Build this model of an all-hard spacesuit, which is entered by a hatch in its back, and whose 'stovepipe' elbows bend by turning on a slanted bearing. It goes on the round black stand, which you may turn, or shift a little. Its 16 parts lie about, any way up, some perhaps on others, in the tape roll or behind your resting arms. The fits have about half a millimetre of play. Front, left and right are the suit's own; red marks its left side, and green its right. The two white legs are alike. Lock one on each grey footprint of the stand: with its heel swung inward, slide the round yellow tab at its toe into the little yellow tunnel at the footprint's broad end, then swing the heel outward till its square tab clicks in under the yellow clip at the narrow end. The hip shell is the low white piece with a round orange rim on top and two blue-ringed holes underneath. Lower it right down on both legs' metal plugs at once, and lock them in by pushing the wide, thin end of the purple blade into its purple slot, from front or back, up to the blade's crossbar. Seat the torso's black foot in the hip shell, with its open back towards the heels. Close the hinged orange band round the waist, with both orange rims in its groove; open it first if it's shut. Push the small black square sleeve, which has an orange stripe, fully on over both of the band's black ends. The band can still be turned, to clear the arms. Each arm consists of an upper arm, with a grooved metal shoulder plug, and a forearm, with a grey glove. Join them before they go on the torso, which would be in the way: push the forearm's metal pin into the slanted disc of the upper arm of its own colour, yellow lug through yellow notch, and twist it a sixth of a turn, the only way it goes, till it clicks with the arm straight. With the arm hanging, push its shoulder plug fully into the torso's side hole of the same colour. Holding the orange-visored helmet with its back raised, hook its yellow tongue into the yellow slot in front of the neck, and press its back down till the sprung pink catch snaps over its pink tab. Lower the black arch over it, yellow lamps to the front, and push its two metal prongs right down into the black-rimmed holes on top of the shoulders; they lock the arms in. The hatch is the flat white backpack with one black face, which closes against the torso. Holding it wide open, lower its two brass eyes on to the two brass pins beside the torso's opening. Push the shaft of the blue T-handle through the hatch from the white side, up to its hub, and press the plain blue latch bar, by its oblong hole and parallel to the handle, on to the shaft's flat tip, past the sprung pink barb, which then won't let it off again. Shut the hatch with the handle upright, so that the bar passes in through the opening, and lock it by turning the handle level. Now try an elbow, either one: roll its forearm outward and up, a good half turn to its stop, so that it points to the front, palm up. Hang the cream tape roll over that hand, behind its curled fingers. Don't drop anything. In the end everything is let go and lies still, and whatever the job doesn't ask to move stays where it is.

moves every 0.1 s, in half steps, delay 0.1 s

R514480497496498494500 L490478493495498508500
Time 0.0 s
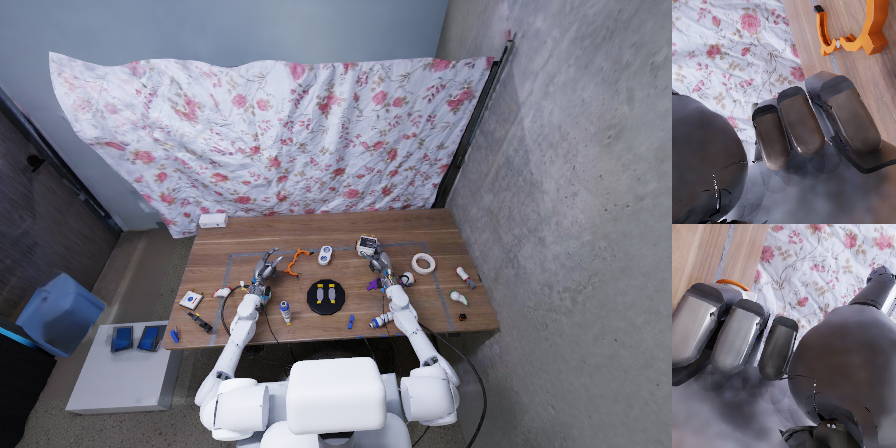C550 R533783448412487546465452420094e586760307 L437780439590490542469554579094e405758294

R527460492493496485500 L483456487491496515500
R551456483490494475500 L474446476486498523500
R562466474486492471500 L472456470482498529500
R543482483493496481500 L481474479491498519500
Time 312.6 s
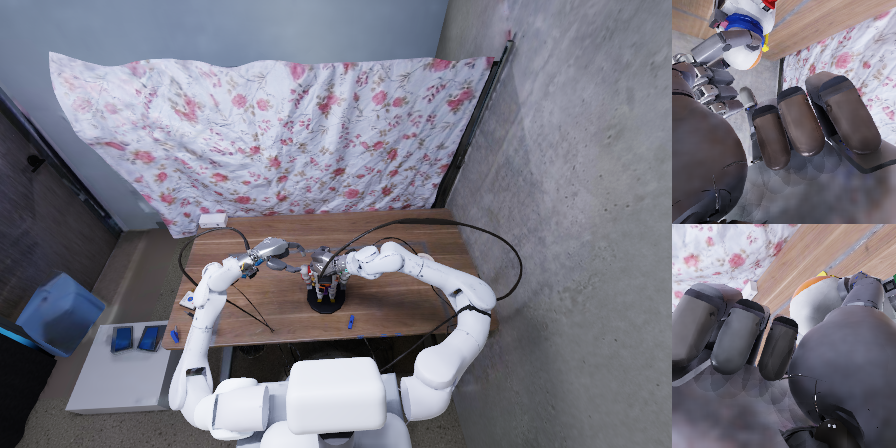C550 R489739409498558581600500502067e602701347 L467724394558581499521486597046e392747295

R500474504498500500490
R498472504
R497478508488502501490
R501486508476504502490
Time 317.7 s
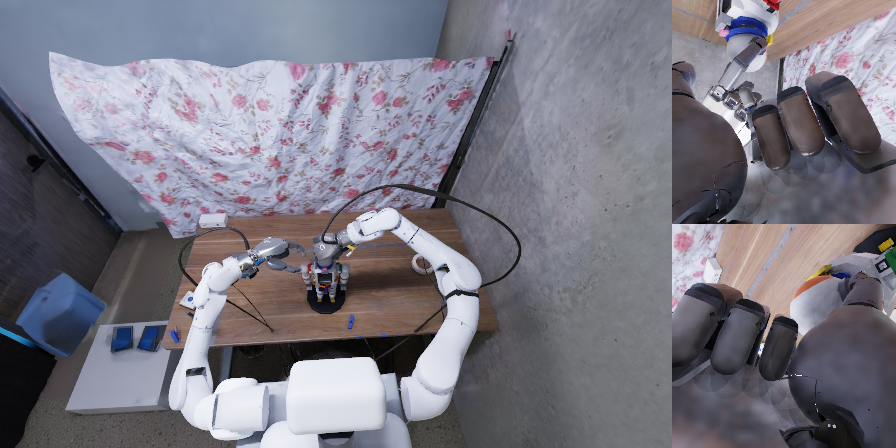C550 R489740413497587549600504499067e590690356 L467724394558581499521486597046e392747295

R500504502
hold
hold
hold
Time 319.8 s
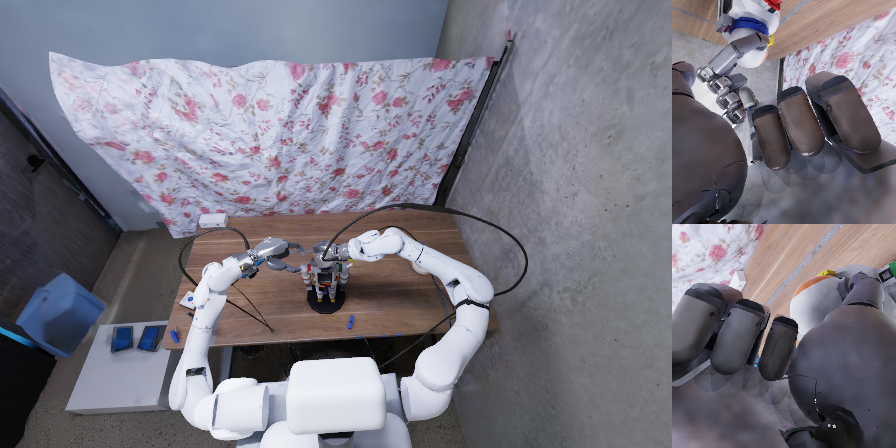C550 R489741413495573568600506501067e599696350 L467724394558581499521486597046e392747295

R502516496
R500500500500500500490
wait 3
R500502500500500500514
R500502498500500500506
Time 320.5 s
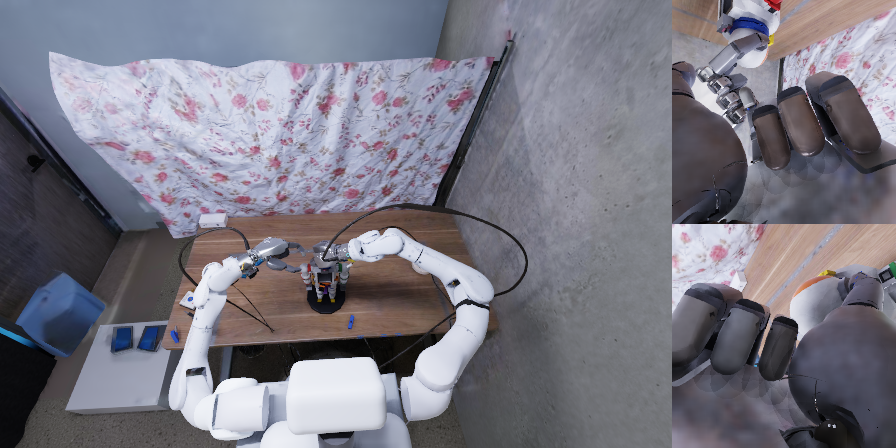C550 R489741413495573568600506501067e599696350 L467724394558581499521486597046e392747295

R502500502500500500519
R502496506500500500516
R502496506500500500508
R500496504
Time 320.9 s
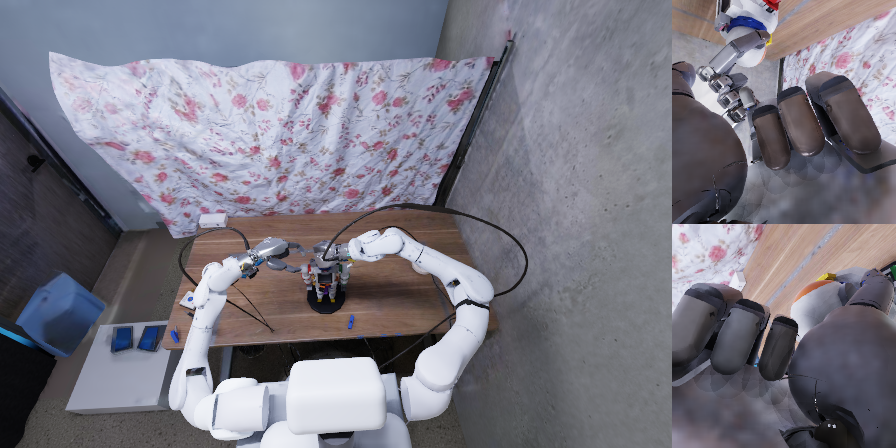C550 R489742413496573568600506500084e599696350 L467724394558581499521486597046e392747295

hold
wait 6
R503474488 L475516490504490506500
R507448478498502502500 L451530483507478513500
R507454486 L463526481505482510500
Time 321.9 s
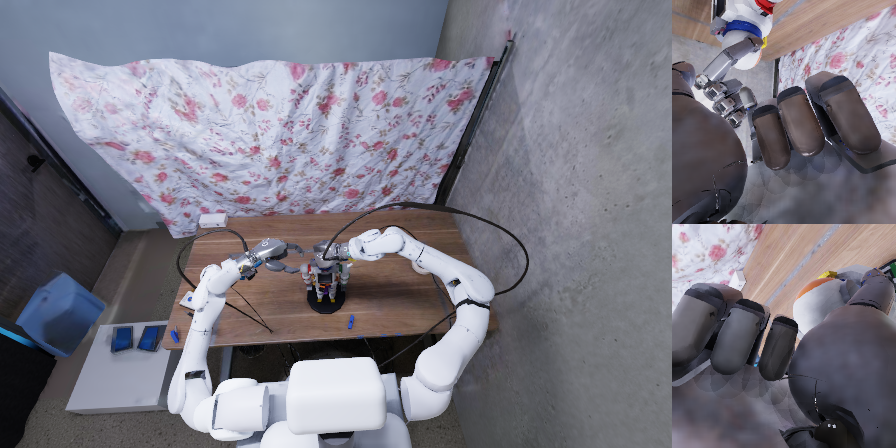C550 R490736410495574567600507500084e600694349 L461727393554584507513484598046e391748288

R524454502498510504500 L463528479505484512500
R538450501491516507500 L451534481507480517500
R535448510495516508500 L457530481505482512500
R541462521493518510500 L457530477505484514500
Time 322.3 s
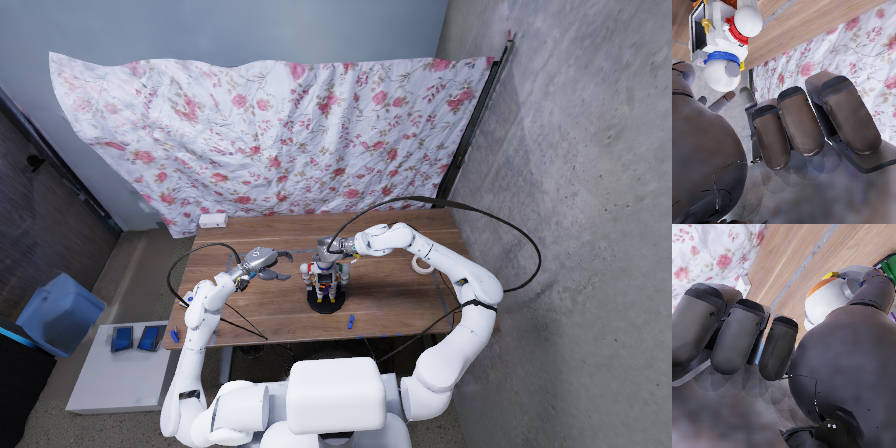C550 R495728410498577564599510492084e603690347 L454732390545588516504480598046e391749277

R548472525487522511500 L447536476509484521500
R548480531489522509500 L455532479507486519500
R546486533491520509500 L455532477505488518500
R548492531489520509500 L448536474506490522500
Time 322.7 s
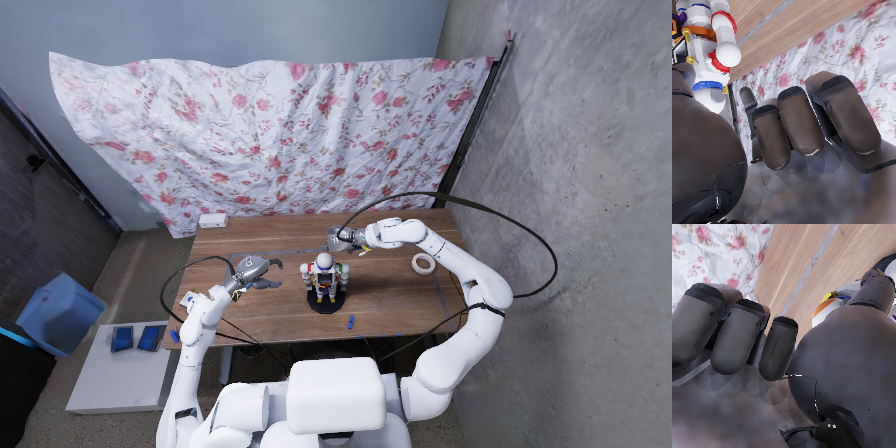C550 R503724415499582558596516478084e607689343 L444739387530592525497475597046e392749266

R552496534489520509500 L445536476505490520500
R550502531487520509500 L445538476503492520500
R552506532487522511500 L443538476504494522500
R554508534487522511500 L441540476504494524500
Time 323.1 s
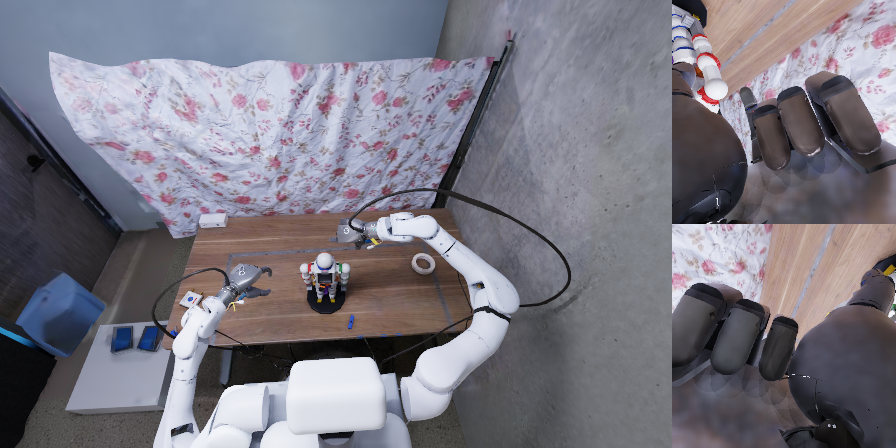C550 R512723421501586551591521463084e610689340 L433746383513594530497470595046e394749257

R535508520492514505500 L463526483501496514500
R535512520492512505500 L463526483501500514493
R541516523489516509500 L449534481503500520493
R556520532487522509500 L438542476501498522500
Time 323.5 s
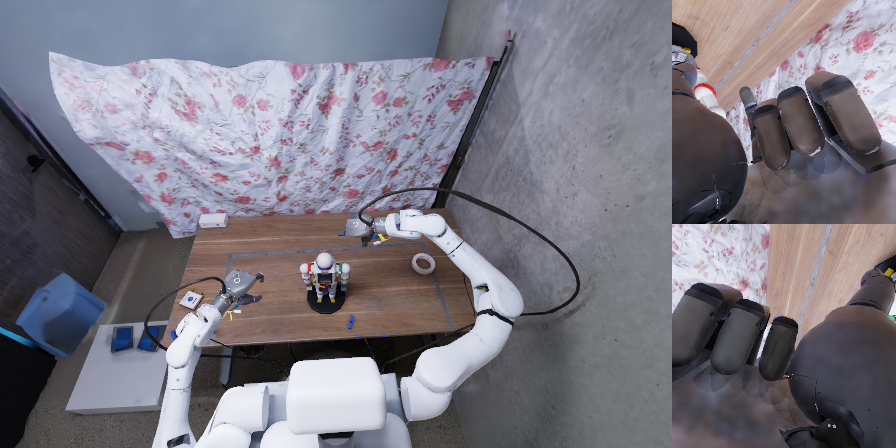C550 R520724425501589545585523453084e612690338 L424752380500594533500467594041e394747251

R537516521492514505500 L459526483499498514500
R537520521492512505500e504518494 L459526483499500514500
R542524525489516509500e505520492 L449534481499504520500
R552528532487520511500 L437542478498504524500
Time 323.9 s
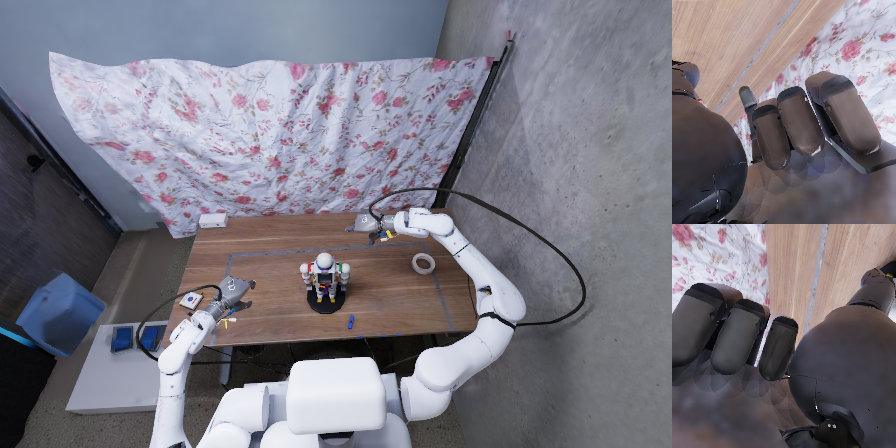C550 R529728431500593538577524441084e614692336 L413759376486593533506467594041e394745246

R535520520491514507500 L459524485499502516500
R535524520492514505500 L461524483497504514493
R541534523487516509500 L449532481497506520493
R554542530485520509500 L435540478494506524500
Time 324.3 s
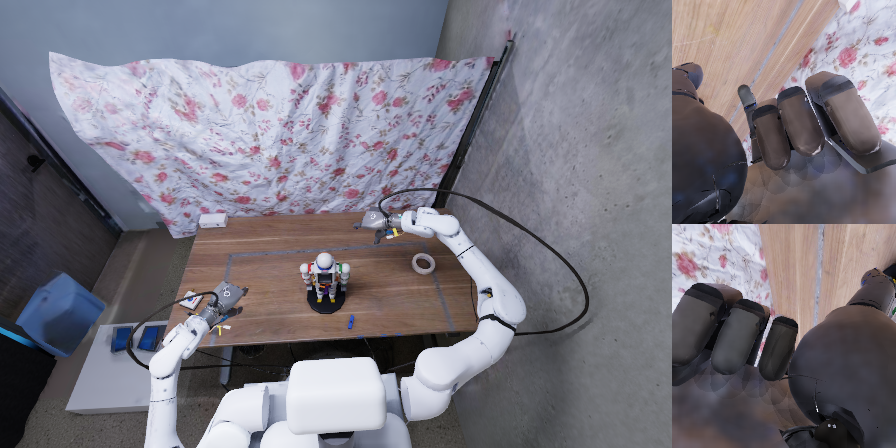C550 R534732435498595533571524434084e614693335 L405764373477592533513470594033e394743245

R537530519492514505500 L461524485497504514500
R533536516492514505500 L463522485495506514500
R539548521489518509500 L451532483493510520500
R548560525485520511500 L439536480493510522500
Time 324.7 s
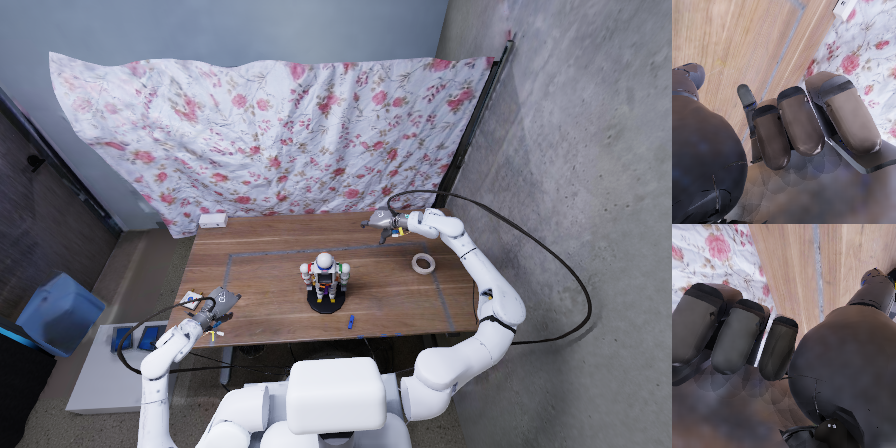C550 R542738439496596527562524425084e614695334 L396770370467589531522475594033e391740244

R548560525485520509500 L441536478491512519500
R546556525487520509500 L441536478489514519500
R537550521487518509500 L445532482491512519500
R535540518487516507500e494524504 L447534484489512517500
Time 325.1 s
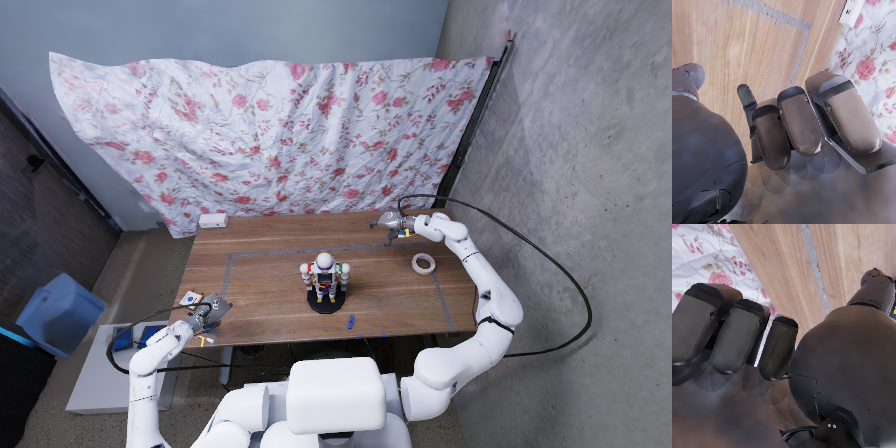C550 R551749445492598518548520415084e614699335 L383779365456585529535487593033e386735246

R531528516489514507500e494520506 L449536486489514515500e467454512
R527518516493512508500 L453536489489512513500e465450508
R519514511496508504500 L469530486489508509500
R508508505 L481530491492506505500
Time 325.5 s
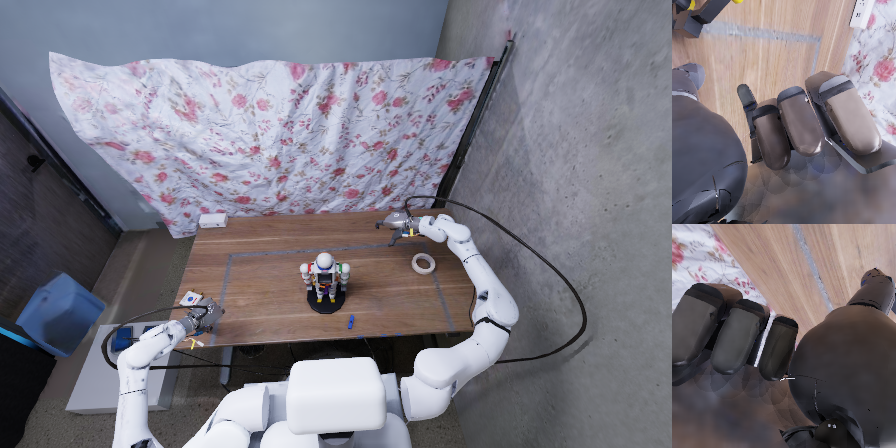C550 R556752448490598515542518411084e613701335 L375784363451583527542495591033e382730248

R502506500 L484530495496504504500
R500504500 L486528497496502502500e488476501
R500504498 L490520499496502502500e486470501
R500504498 L488520495496502504500
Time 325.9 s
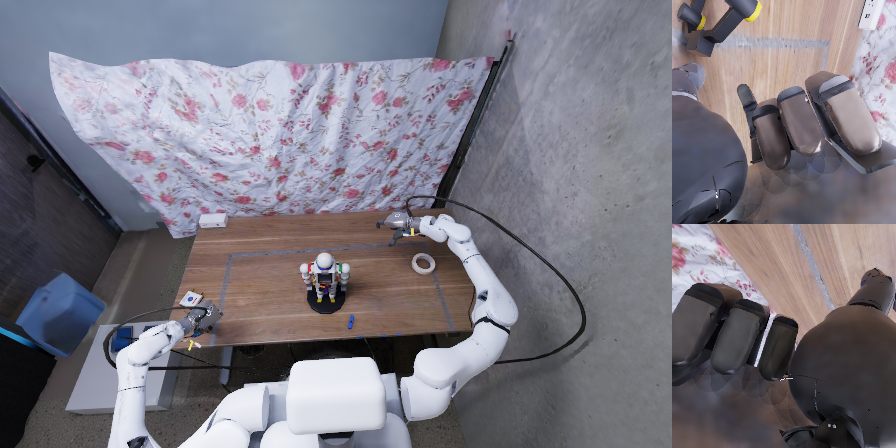C550 R556752448489598515542518411084e613701335 L372789363450582526544498590033e381727249

R500504498 L492520495
L494516498498502502500
L492516497
L492514499498502502500
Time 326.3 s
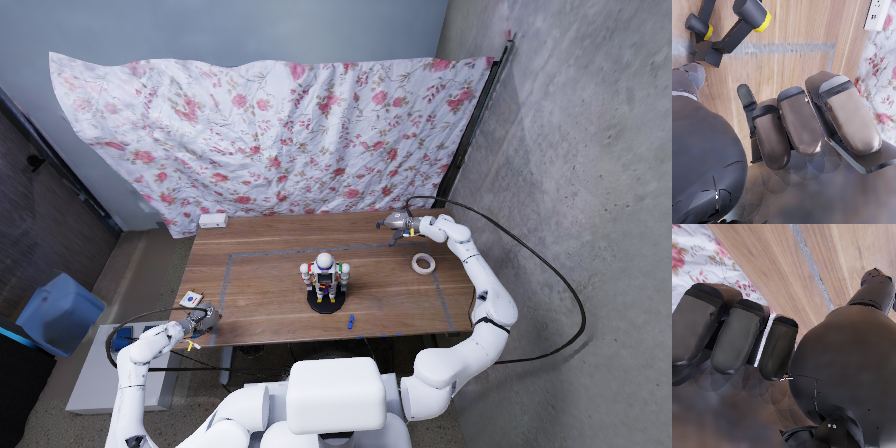C550 R556752448489598514541518411084e613701335 L370792363449582526545500589033e379725250

L494510500e492484505
L498504500e494486504
L498504496
hold
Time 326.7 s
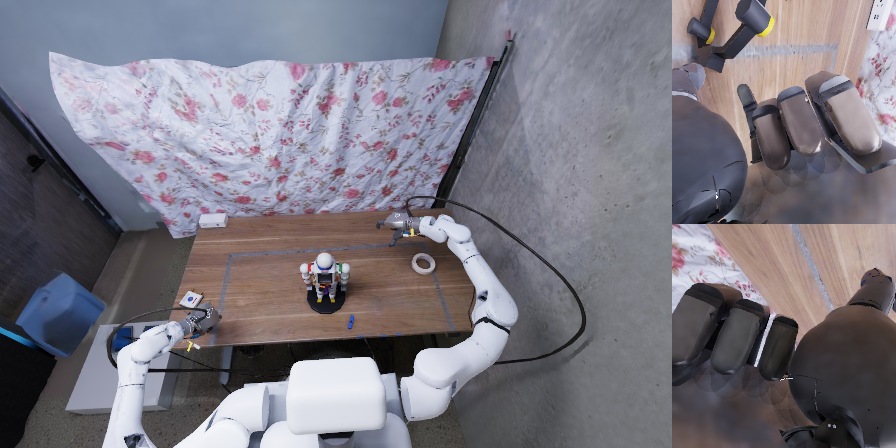C550 R556752448489598514541518411084e613701335 L370793363448582526545500589033e379724250

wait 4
L496518504
L492530505
L496532504500502500500
L498524506
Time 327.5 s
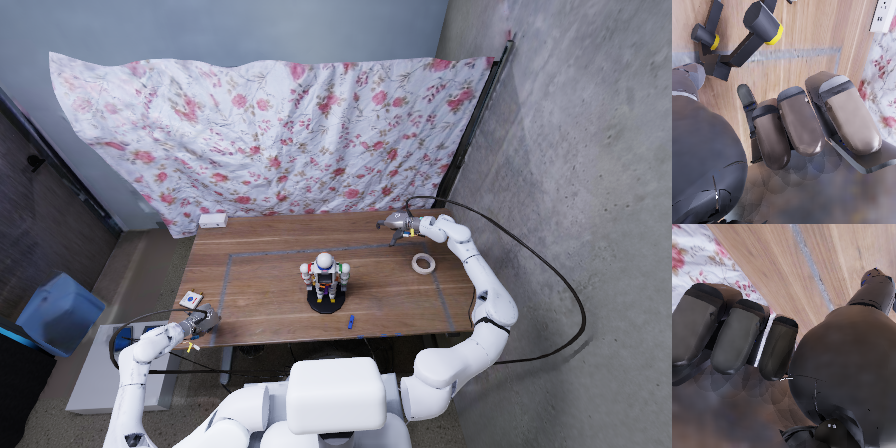C550 R556752448489598514541518411084e613701335 L368797363448581526546501589033e379724251

L498520506
L496518504
L498514504
L500512504
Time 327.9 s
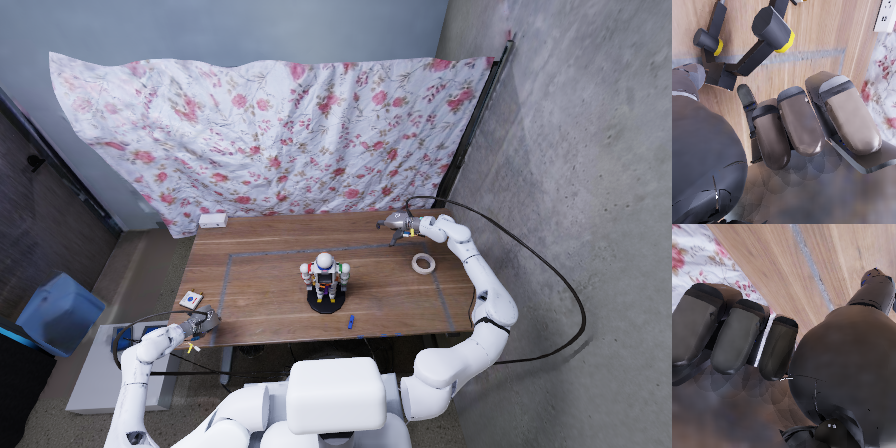C550 R556752448489598514541518411084e613701335 L367801364448581526546501589033e379724252

L498512504
L502512502500500500485
L506512502500500500485
L506508502500500500487
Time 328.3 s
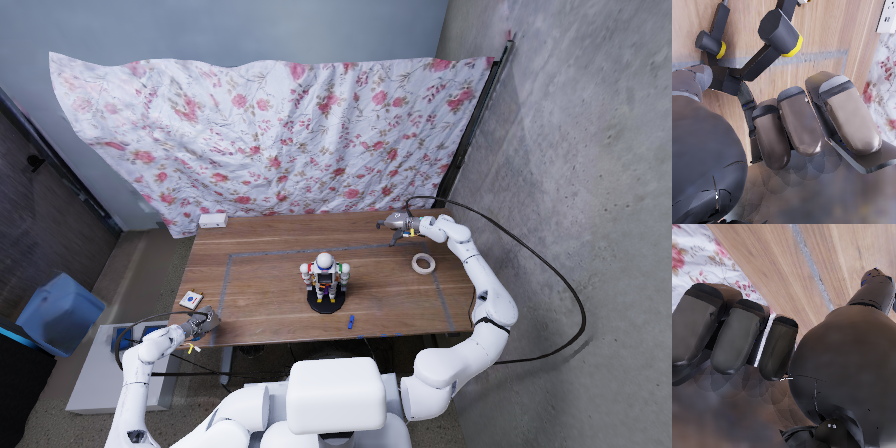C550 R556752448489598514541518411084e613701335 L366803364448581526546501589017e379725252

L504504500500500500492
L504502500500500500489
L504502500500500500489
L502502500500500498489
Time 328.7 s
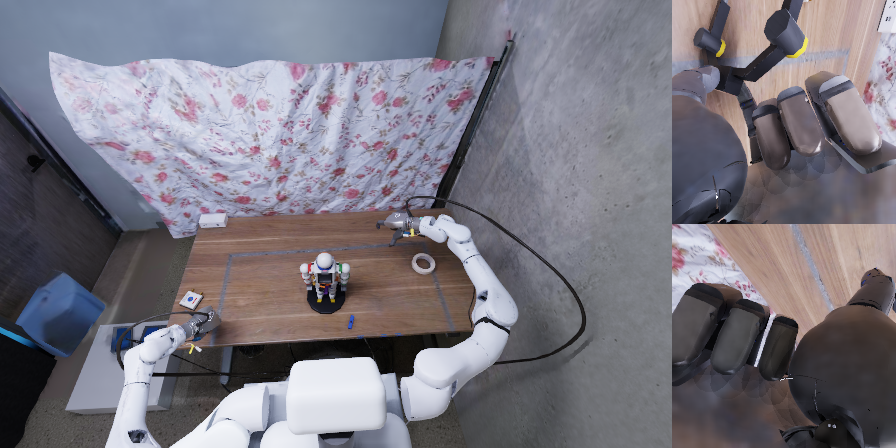C550 R556752448489598514541518411084e613701335 L367803364448581526546501589013e379725252

hold
hold
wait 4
L508470501500500496490
L516440503500500494490
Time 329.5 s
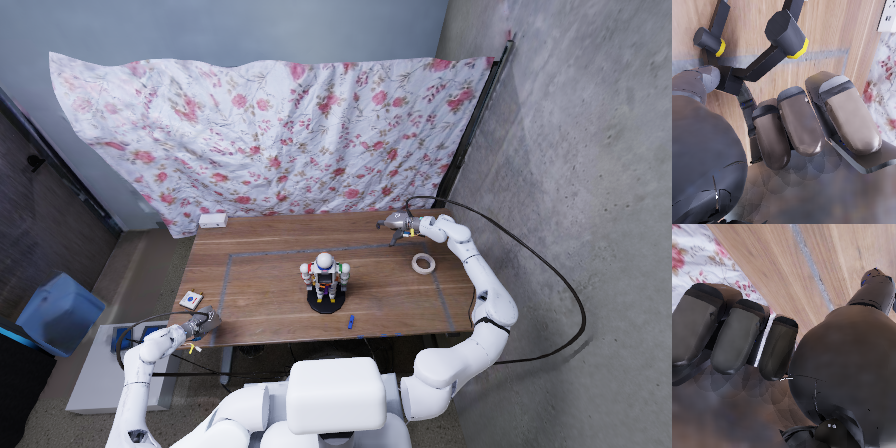C550 R556752448489598514541518411084e613701335 L368802364450583525546500589013e378725253

L523410520505500488490
L532398528507502482490
L538396537509500481490
L539398539509498479490
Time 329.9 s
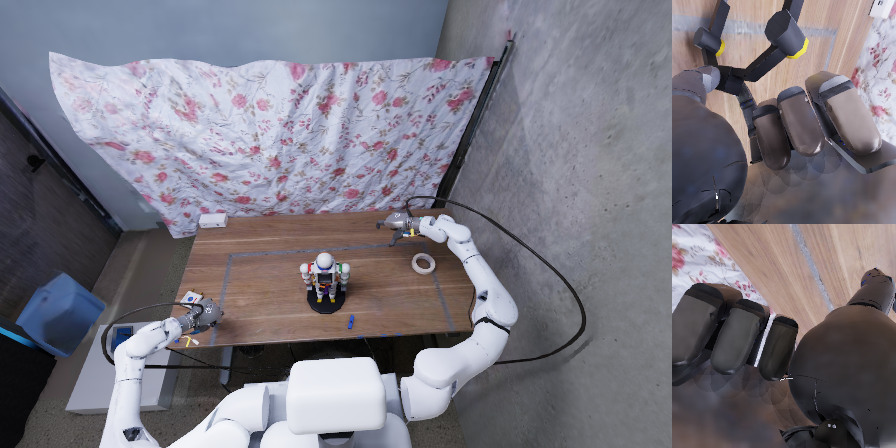C550 R556752448489598514541518411084e613701335 L377785368462588528545491589013e377722254

L545404541510498477490e485468519
L547408543510498477490e485466519
L550418537505498478490
L554420538506496476490
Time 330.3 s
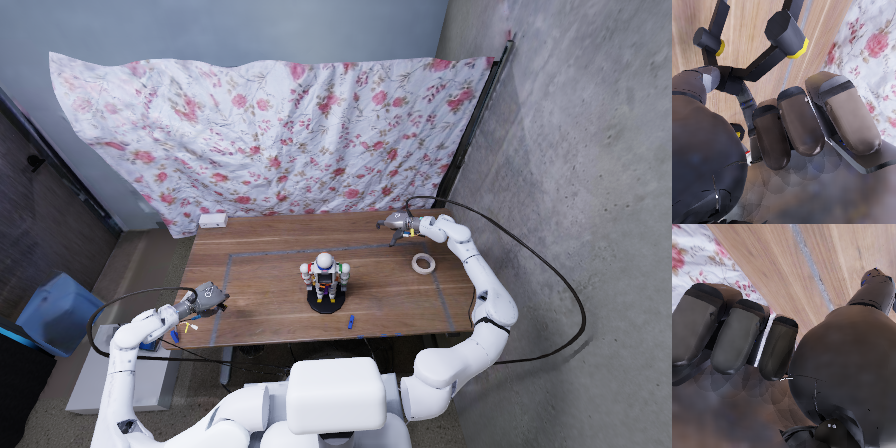C550 R556752448489598514541518411084e613701335 L389766375480592533541478588013e375718258

L557420542508496474490
L561422544508496474490
L567426545508496474490
L571430543508496472490
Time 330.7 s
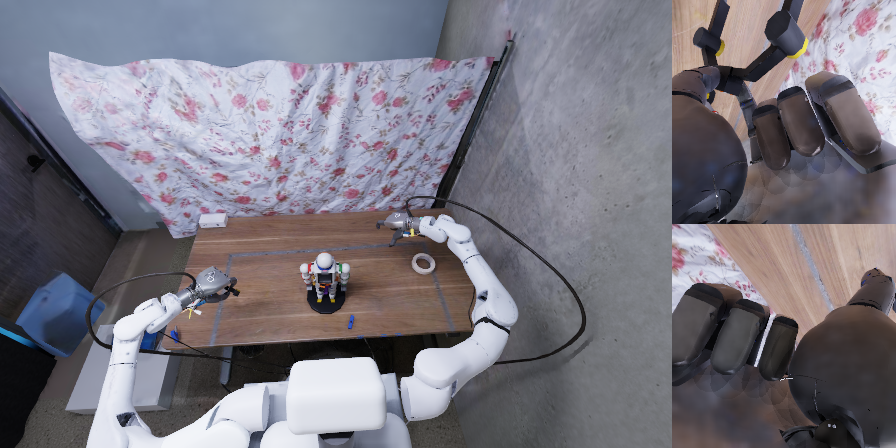C550 R556752448489598514541518411084e613701335 L402750384498593537531465588013e373715261

L577434543506496472490
L581438544506496472490
L574450537504496476490e503518518
L566460531503498480490e503522518
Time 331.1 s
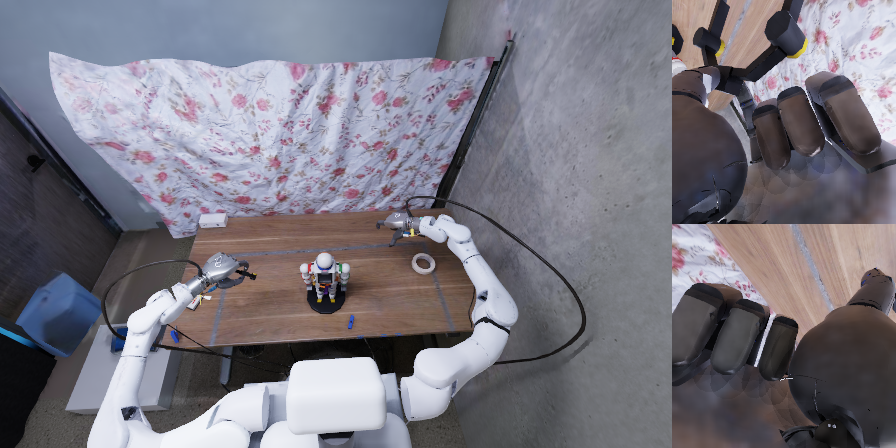C550 R556752448489598514541518411084e613701335 L417738393515590540519457588013e373715264

L562458530505498478490
L539472519505498486490
L541480517503498488490
L554472526501498482490
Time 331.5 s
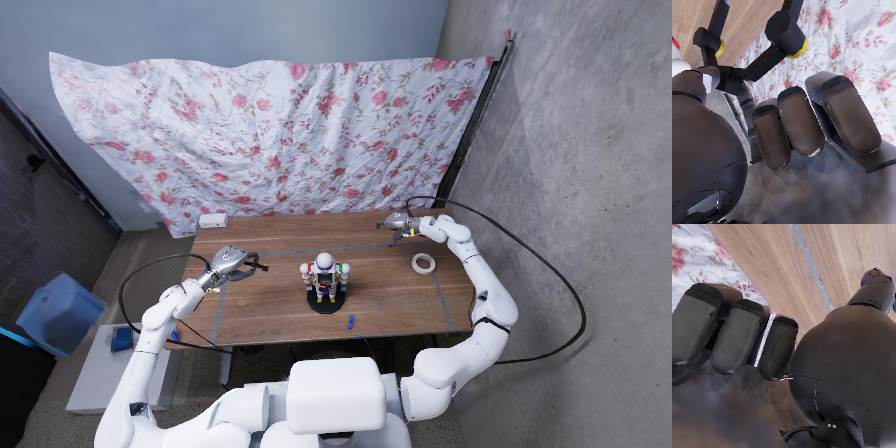C550 R556752448489598514541518411084e613701335 L426732398526587543511453588013e373718267

L566468529501498480490
L543480517503500488490e505520518
L545482515503500488490e507528520
L556472526501498480490
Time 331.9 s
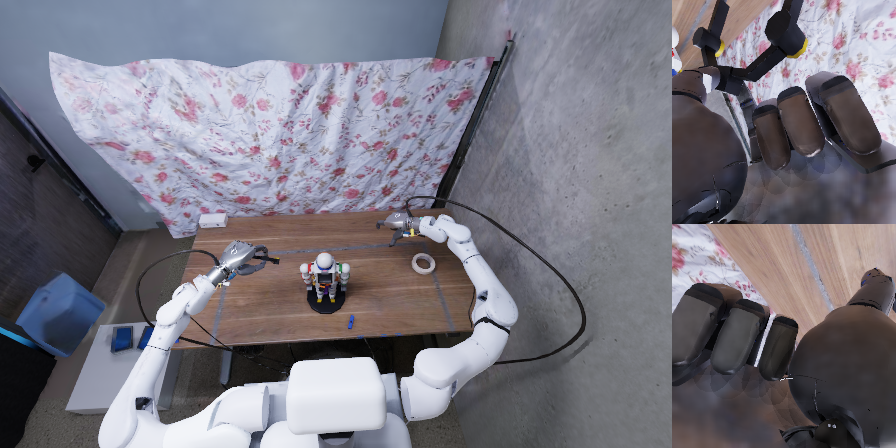C550 R556752448489598514541518411084e613701335 L435728402535583544504452588013e373719270

L568466529502500476490
L543482517501500488490
L545484517499500488490e506524526
L557476524499500480490e510532537
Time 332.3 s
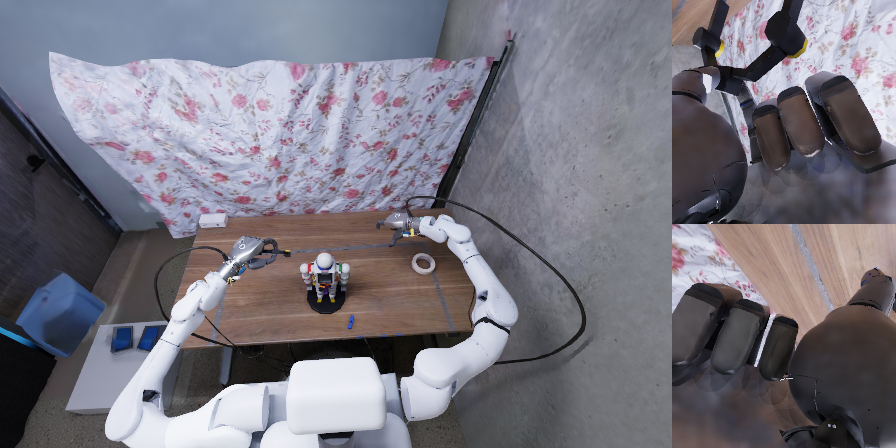C550 R556752448489598514541518411084e613701335 L445724407544578544496453588013e374721276

L570468527500502476490
L545478517501502486490
L547480515499504488490
L559476522495504482490
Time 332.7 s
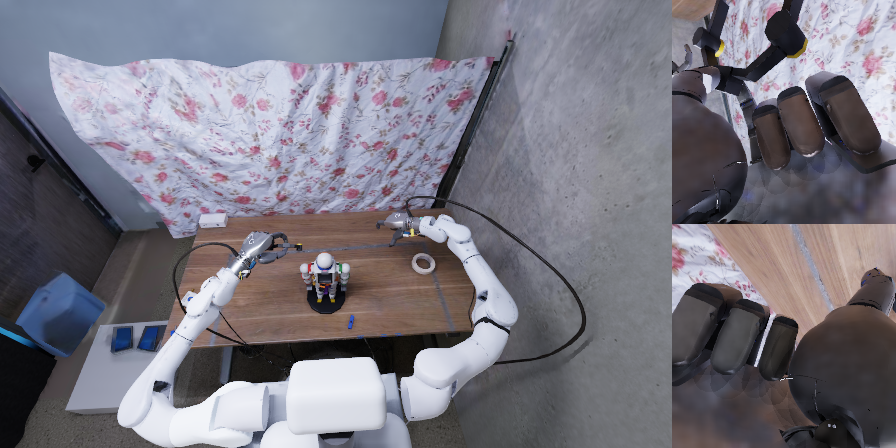C550 R556752448489598514541518411084e613701335 L455721412555572542490455589013e376726283

L571472523494506478490e524540554
L547478513497504486490e518530535
L550478507493506487490
L562476508487508485490
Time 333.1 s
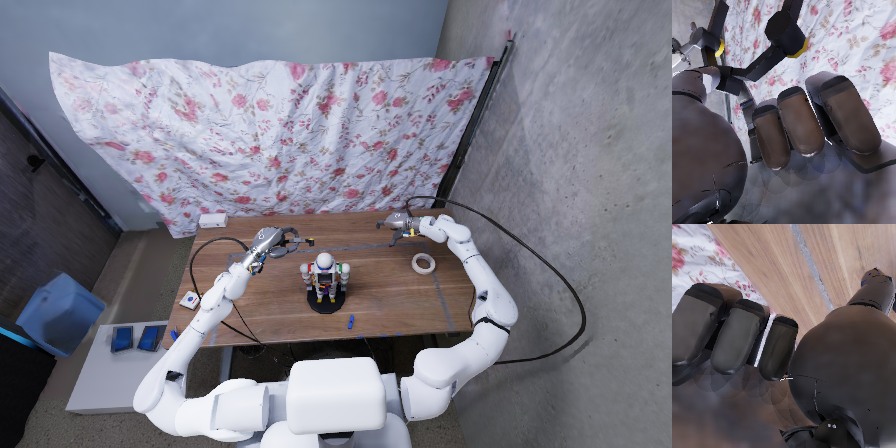C550 R556752448489598514541518411084e613701335 L465718415564567536488462592013e379731291

L570474509487510485490
L570476499481512491490
L569480489476514494490
L551478487484510497490
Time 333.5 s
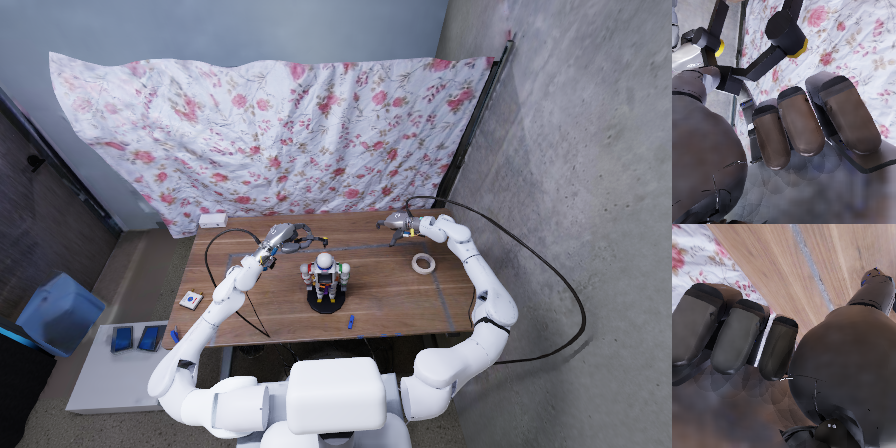C550 R556752448489598514541518411084e613701335 L479716415572566520493478597013e383734300

L541488487484506501490
L537498486480504503490
L535496484482506503490
L523492490490504501490
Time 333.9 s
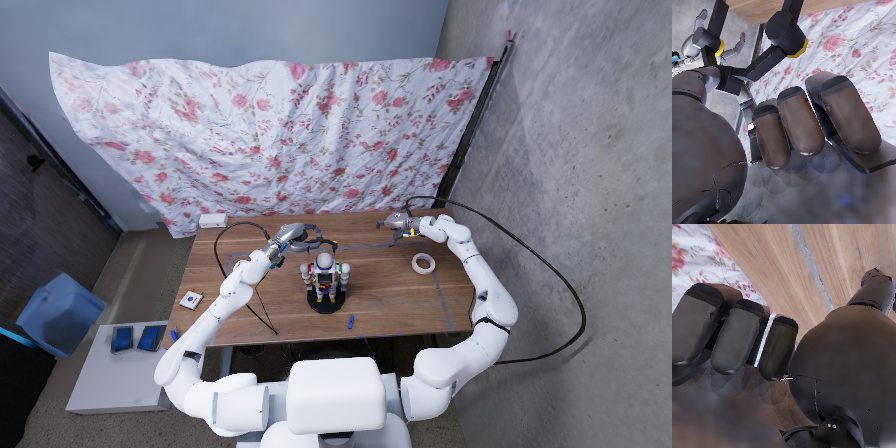C550 R556752448489598514541518411084e613701335 L486716412572569507497493600013e385733306

L512500495494500500490
L506510496
L506514494496500500490
L504512496496498500490
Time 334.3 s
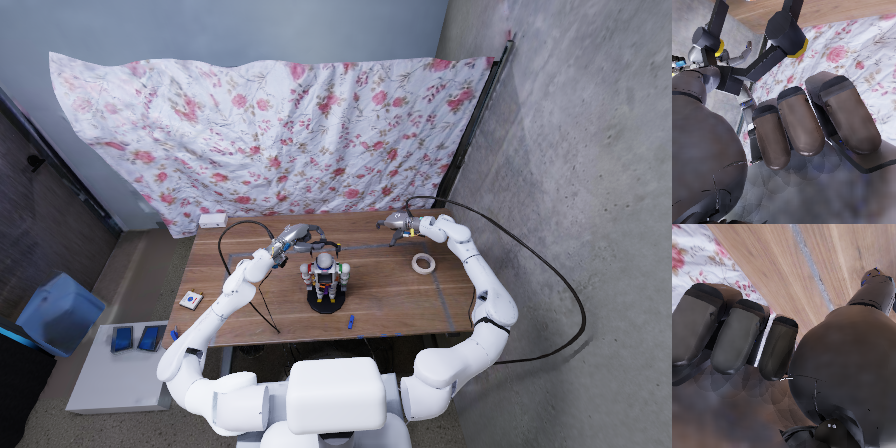C550 R556752448489598514541518411084e613701335 L488718412572569505497496600013e385733308

L504512496494498500490
L506512496
L506512496496500500490
L502506496
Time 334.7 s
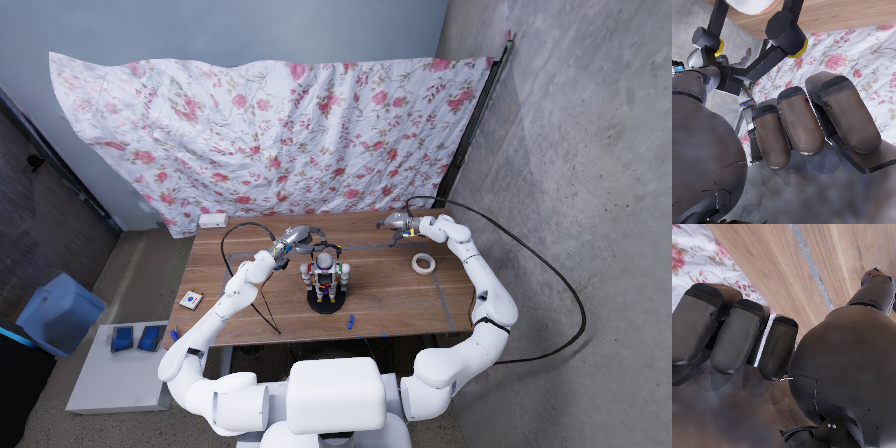C550 R556752448489598514541518411084e613701335 L489721412572569503496500600013e386733308

hold
hold
hold
hold
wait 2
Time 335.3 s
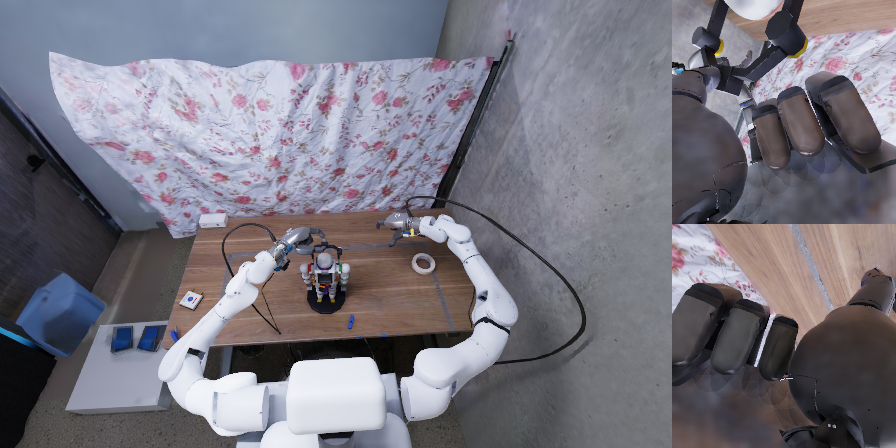C550 R556752448489598514541518411084e613701335 L489721411572569503496500600013e386734308

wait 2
L498504500500496502490
L498508500498494504490
L500504498
hold
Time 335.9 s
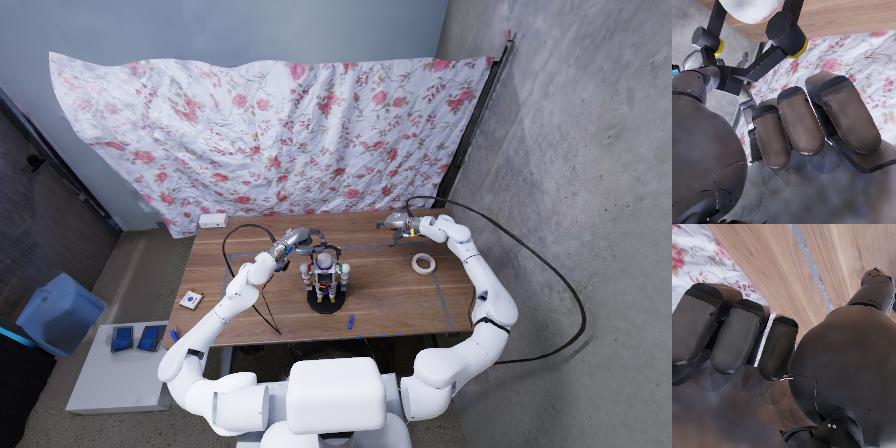C550 R556752448489598514541518411084e613701335 L489722411571570504493501600013e386733308

hold
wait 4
L500506502
L500510502
L500512500
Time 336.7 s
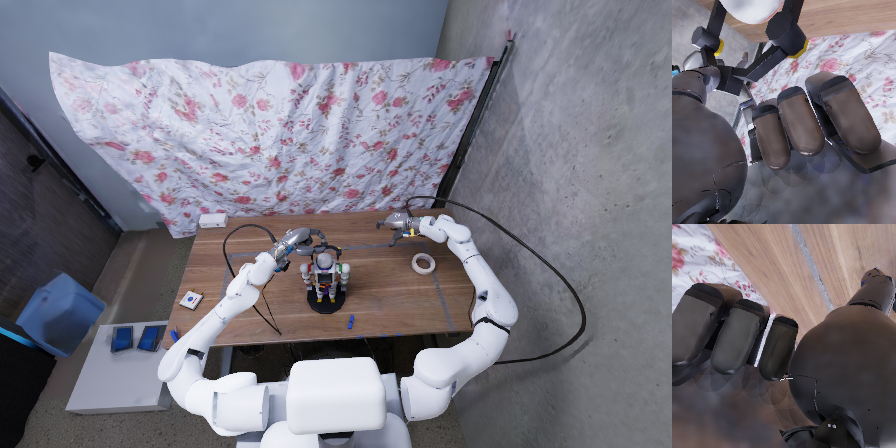C550 R556752448489598514541518411084e613701335 L489722411571570504493501600013e386733308

L500514500
L500514502
L500512502
L498514500
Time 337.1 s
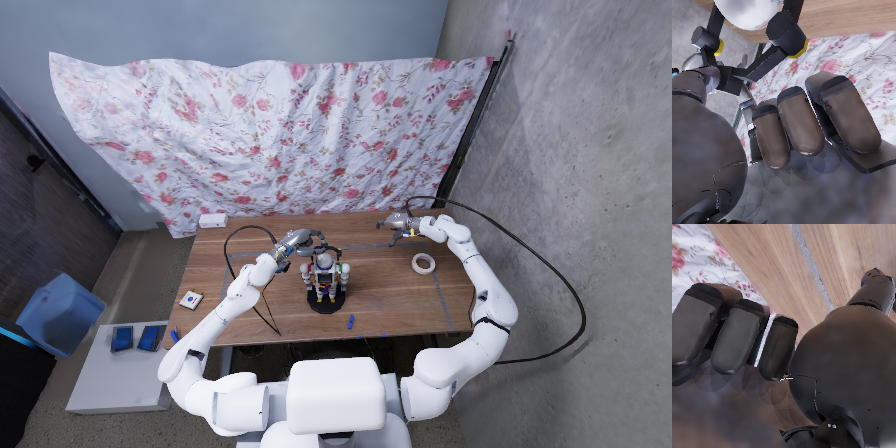C550 R556752448489598514541518411084e613701335 L489724411571570504493501600012e386734307

L498516500
L498518500
L500520500
L500518500
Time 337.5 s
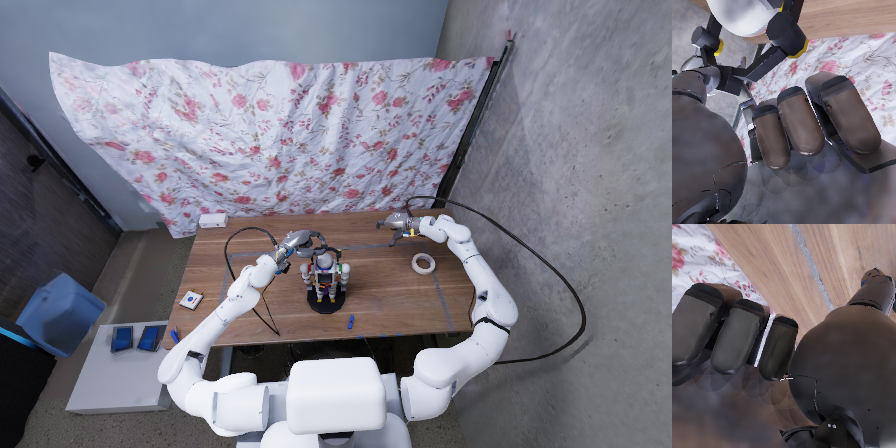C550 R556752448489598514541518411084e613701335 L489726411571570505493500600012e386735306

L500518500
L500518500
L500516498
L500516498
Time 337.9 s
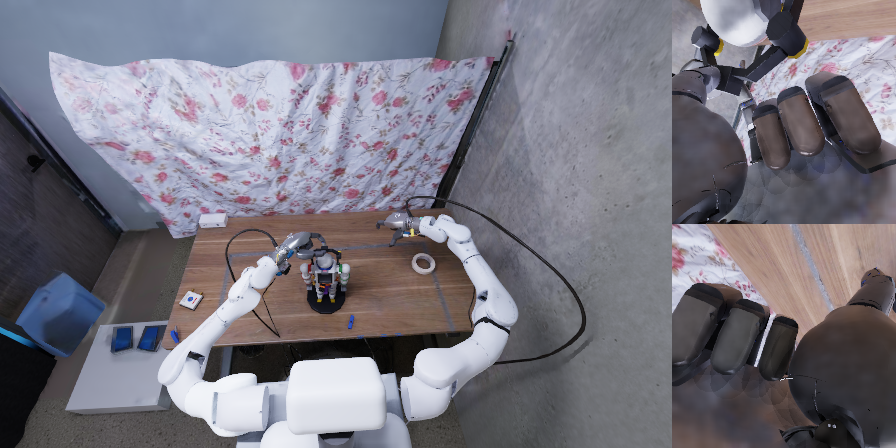C550 R556752448489598514541518411084e613701335 L489728411571570505493501600012e386735305

L500518500
L500518500
L500518498
L500518498
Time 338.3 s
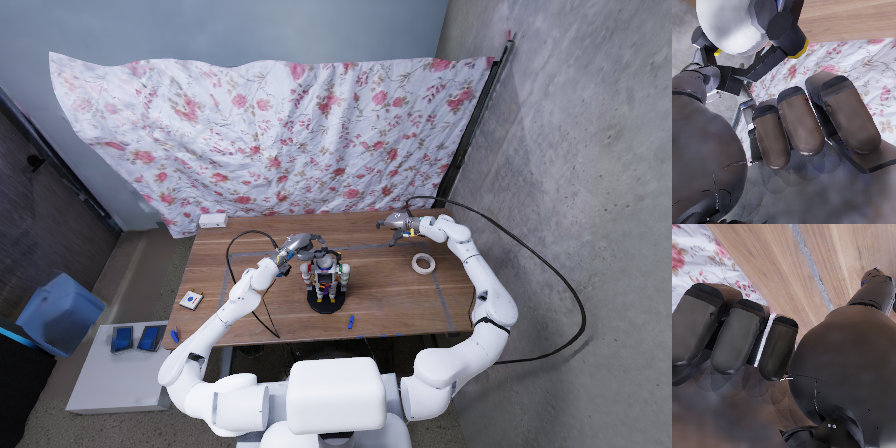C550 R556752448489598514541518411084e613701335 L489730411571570505493500600012e386736305

L500516500
L500510500
L500506500
L500504498
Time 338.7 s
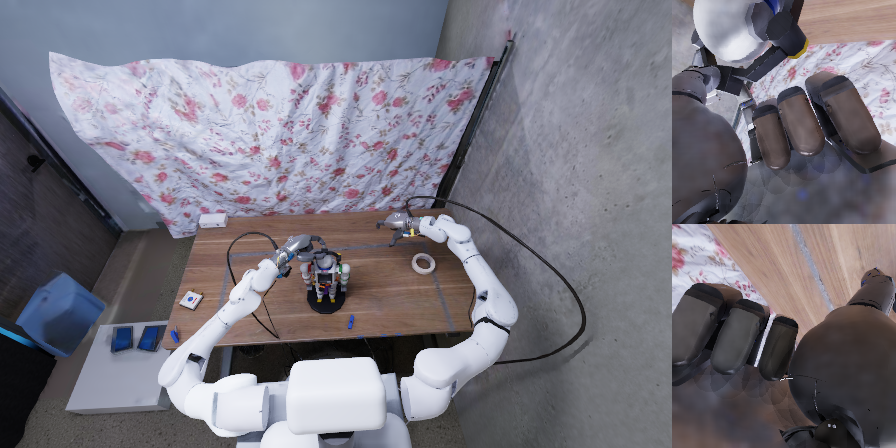C550 R556752448489598514541518411084e613701335 L489732411571570504493501600012e386736304

L500504498
L500504500
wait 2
L500502500500500500514
L500500500500500500508
L494502498500500500518
L490502497500500500515
L490500499500500500507
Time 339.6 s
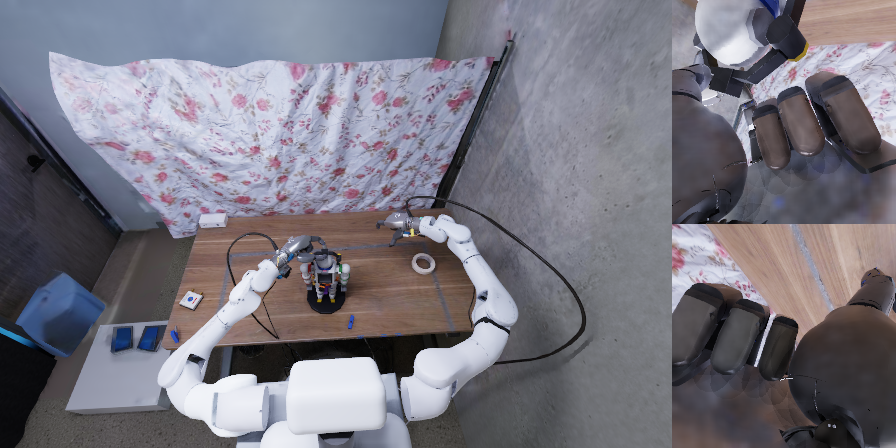C550 R556752448489598514541518411084e613701335 L489733410571570504493501600030e386736303

L494498502
L496498502
L498498502
L498498502
